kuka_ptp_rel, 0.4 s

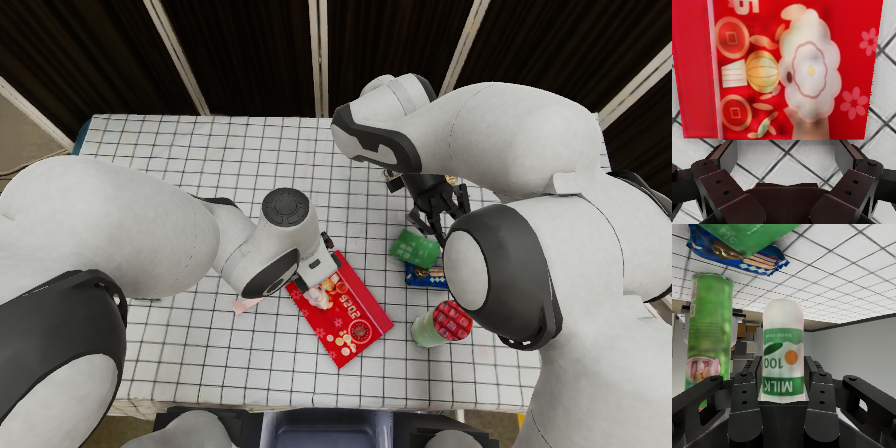R joints 4 43 13 -92 -24 64 -55, 424 -228 141, -78 -53 -34, 56 -83 0, 36. L joints -3 17 -18 -151 19 166 56, 377 71 8, -1 -1 -100, -64 76 0, 85. Camera 160 -14 838, 36 3 -93, 7 -100 0

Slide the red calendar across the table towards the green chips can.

R: GRIP(0.0)
L: PTP_REL {A1 0.27, A2 -0.06, A3 -0.24, A4 -0.04, A5 0.19, A6 -0.05, A7 -0.13}
L: GRIP(85.0)
